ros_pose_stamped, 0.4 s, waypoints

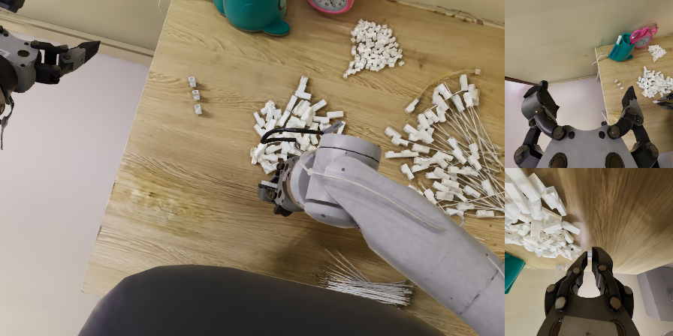R 345 14 34, 4 31 -95, -100 -1 -5, 7. L 435 336 273, 80 -10 -59, -14 -99 -2, 121. Camera 188 11 1041, 17 4 -98, 25 -97 0
right_pose: {position: {x: 0.3447, y: 0.0143, z: 0.0343}, orientation: {x: -0.704, y: 0.692, z: 0.094, w: 0.127}}
right_gripper: {position: 0.0070}
left_pose: {position: {x: 0.4354, y: 0.3358, z: 0.2726}, orientation: {x: 0.889, y: -0.068, z: 0.452, w: 0.021}}
left_gripper: {position: 0.1206}

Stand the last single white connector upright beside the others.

right_pose: {position: {x: 0.3304, y: 0.0505, z: 0.0418}, orientation: {x: -0.818, y: 0.556, z: -0.047, w: 0.139}}
right_gripper: {position: 0.0000}
left_pose: {position: {x: 0.4354, y: 0.3358, z: 0.2726}, orientation: {x: 0.889, y: -0.069, z: 0.452, w: 0.021}}
